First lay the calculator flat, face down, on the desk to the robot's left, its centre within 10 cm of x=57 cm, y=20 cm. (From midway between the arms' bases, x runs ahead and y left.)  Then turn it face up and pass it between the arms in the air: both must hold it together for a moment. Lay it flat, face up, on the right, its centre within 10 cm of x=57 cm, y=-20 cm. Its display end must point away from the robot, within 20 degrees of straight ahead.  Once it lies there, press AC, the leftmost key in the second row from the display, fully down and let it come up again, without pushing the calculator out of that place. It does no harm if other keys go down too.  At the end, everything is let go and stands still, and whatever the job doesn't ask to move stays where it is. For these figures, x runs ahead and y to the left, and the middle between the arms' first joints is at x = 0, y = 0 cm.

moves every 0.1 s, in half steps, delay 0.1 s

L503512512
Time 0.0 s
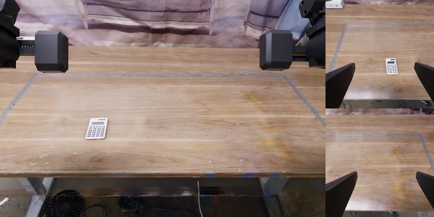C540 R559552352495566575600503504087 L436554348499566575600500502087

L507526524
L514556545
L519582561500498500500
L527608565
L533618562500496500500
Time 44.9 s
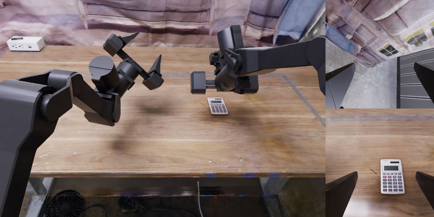C540 R540602398498575566600500502086 L488568408549466580427433516086

hold
hold
hold
hold
hold
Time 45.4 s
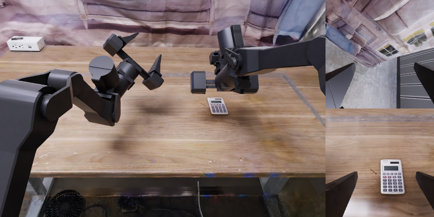C540 R540601398498575566600500502086 L488568408549466580427433516086

hold
hold
hold
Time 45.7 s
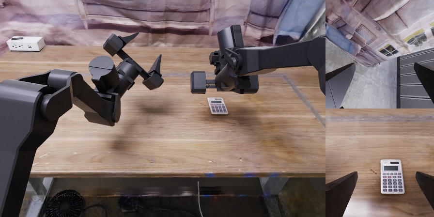C540 R540601398498575566600500502086 L488568408549466580427433516086

hold
hold
hold
hold
hold
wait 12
done
